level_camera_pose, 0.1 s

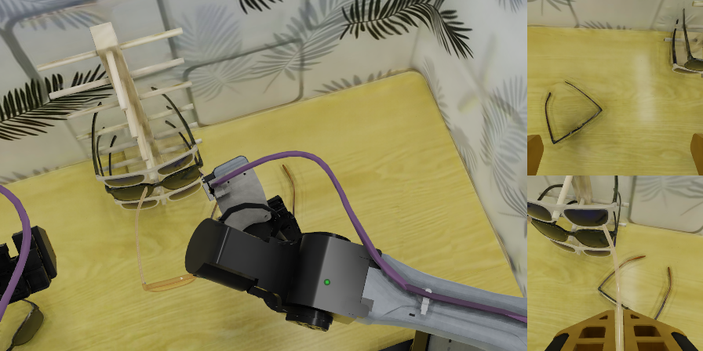R -33 799 204, -31 74 59, 88 0 47, 1. L -312 740 134, -17 88 45, 94 1 35, 93. Camera 1056, 0 95 30, 100 0 0
R492700301469574559588500547001 L422685283483588545594501535093

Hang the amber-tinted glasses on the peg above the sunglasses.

R484693307466566567589500546000
